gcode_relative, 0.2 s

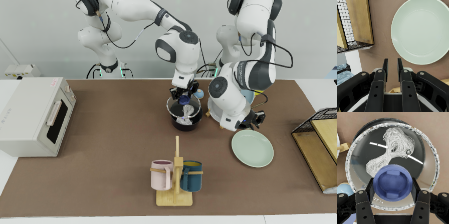R 443 57 162, 1 3 -100, 37 -93 -2, 58. L 617 356 182, -2 64 -76, 1 -76 -65, 19. Camera 1043 -39 889, -58 2 -81, 2 100 1

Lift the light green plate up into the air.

T1 G91 G1 X1.3 Y2.5 Z-13.0 A0.0 B0.0 C0.0 S17.9
T2 G91 G1 X9.0 Y14.7 Z2.9 A2.6 B-0.5 C1.2 S18.9
